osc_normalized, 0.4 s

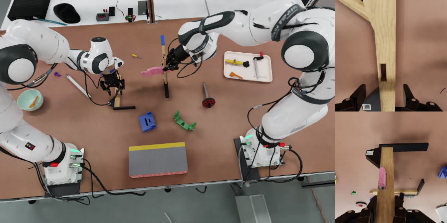R 412 -48 184, -1 66 -75, -100 -2 0, 31. L 352 258 39, -27 0 -96, -2 -100 0, 63. Camera -264 -18 1050, 42 -2 -91, -8 -100 -1

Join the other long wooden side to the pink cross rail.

[0.000, 0.000, 0.000, 0.000, 0.000, 0.000, 1.00, -0.006, 0.000, -0.029, 0.000, 0.000, 0.000, -0.43]
